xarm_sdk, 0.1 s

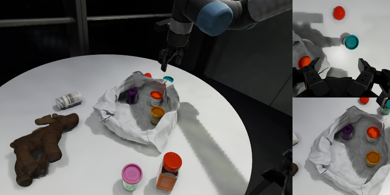R 697 -133 156, 13 -19 -97, -8 -98 18, 75. Camera 342 420 438, 52 -63 -58, -70 -70 13
arm.set_servo_cartesian([697.2, -132.7, 155.9, 169.4, -8.2, -2.9])
arm.set_gripper_position(754)

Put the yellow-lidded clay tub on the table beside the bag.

arm.set_servo_cartesian([683.7, -64.7, 179.1, 170.6, 4.9, 9.3])
arm.set_gripper_position(693)
